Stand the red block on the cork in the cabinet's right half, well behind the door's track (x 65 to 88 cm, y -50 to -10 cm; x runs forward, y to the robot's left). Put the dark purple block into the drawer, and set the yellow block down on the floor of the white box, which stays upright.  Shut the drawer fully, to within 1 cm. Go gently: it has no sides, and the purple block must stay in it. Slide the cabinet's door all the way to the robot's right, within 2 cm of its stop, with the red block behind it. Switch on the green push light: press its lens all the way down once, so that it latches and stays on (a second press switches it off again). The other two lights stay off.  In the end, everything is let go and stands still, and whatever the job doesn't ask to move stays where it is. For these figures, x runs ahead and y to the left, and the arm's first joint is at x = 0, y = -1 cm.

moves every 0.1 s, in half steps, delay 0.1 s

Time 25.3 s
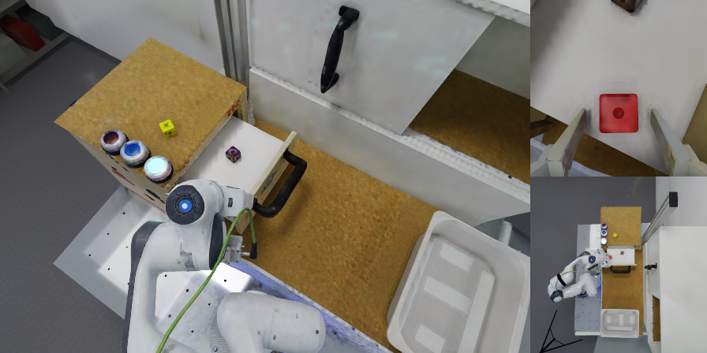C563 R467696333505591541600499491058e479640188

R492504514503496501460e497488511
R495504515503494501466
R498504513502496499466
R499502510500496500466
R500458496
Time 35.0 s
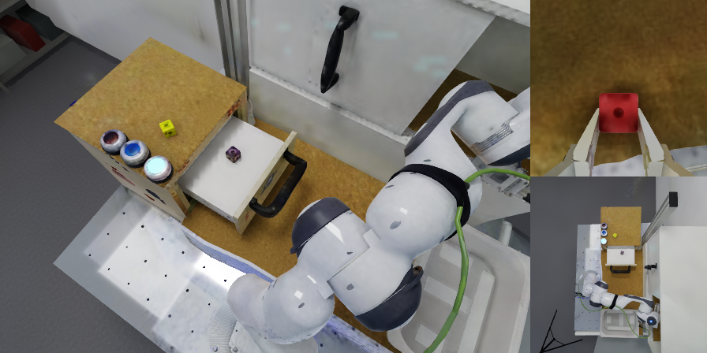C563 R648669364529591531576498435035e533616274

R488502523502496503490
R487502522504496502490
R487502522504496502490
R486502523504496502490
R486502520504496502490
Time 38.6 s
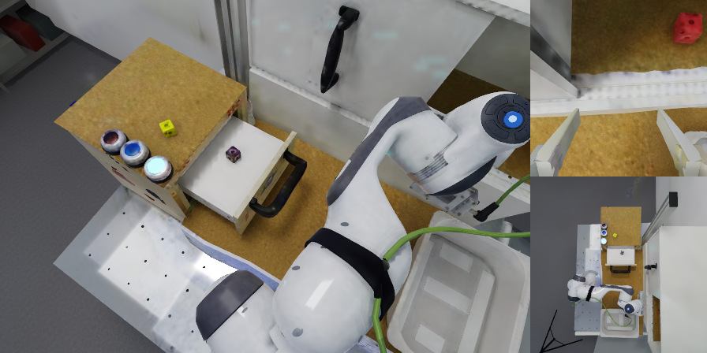C563 R603650355528584546583502444079e499607243

R427488511502502492500
R427488514503502493500
R419486521505502492500
R433490517503502493500
R430488516502502492500
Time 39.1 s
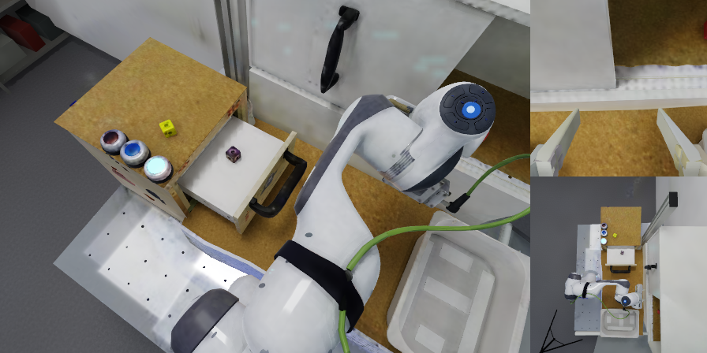C563 R588647359528583548585503447079e493608238

R429488517502502492500
R421486520505502492500
R435488516503504493500
R433488517503504493500
R431486518503502493500
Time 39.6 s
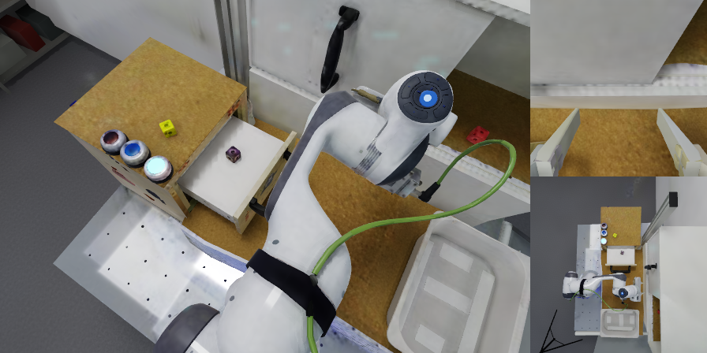C563 R574644363528582550586502449079e488609234

R422486521503502493500
R435490516503502493500
R432488515503502493500
R430488516503502493500
R422486521503502493500
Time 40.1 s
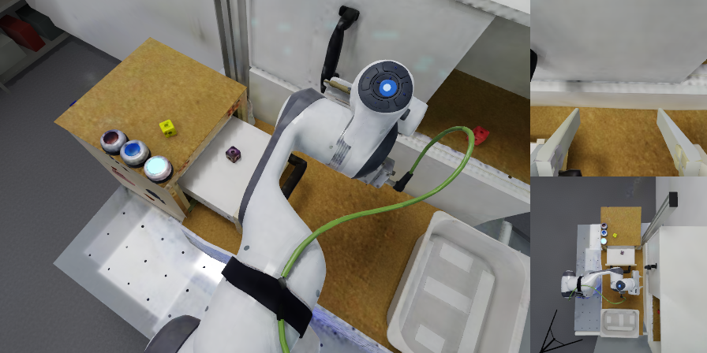C563 R560641368528580553587502451079e485610232

R436488518503504493500
R433488517503504493500
R431486518503504493500
R424484520503502493500
R438488516501502495500
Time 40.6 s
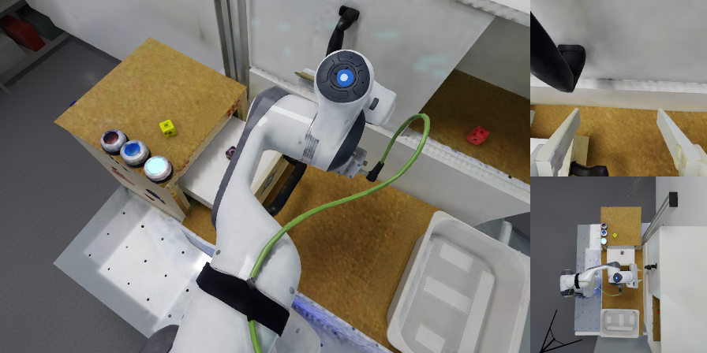C563 R545638373527579555588502453079e482611230

R437484519501502495500
R436482525501502495500
R443482525501504495500
R460480538501504495500
R479480550501504495500
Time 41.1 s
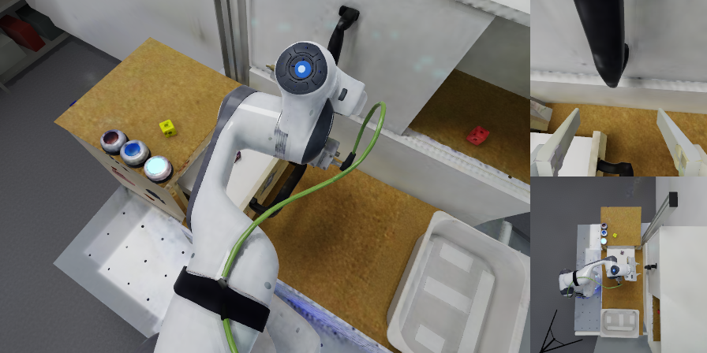C563 R532636377527577557590501455079e480612230

R507482559
R527488565
R541490564
R543492560
R537490555
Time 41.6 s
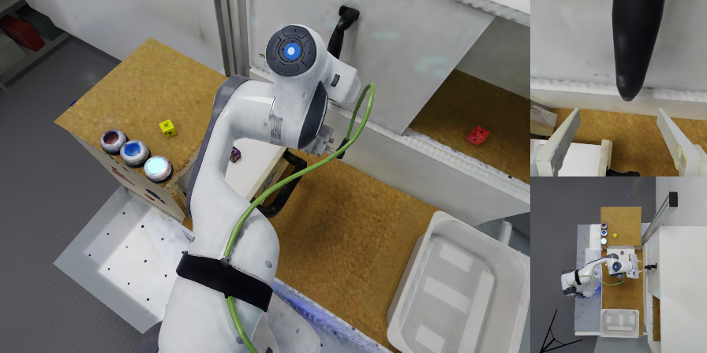C563 R531634384528577557590500456079e482610235

R531490547
R525490541503504498500
R524490537502506496500
R523490535502506496500
R525490534502506496500
